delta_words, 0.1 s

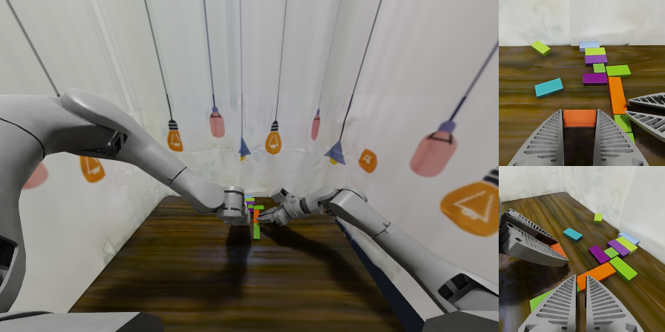R 53 537 501, -64 67 38, 51 0 86, 14. L -43 543 492, 1 83 56, 100 0 -3, 56. Base. Camera 584, 0 46 89, 100 0 0

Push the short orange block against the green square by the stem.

R left 3 tipaway 0 open 2 L right 5 up 1 near 1 cw 1 close 7 B500500500
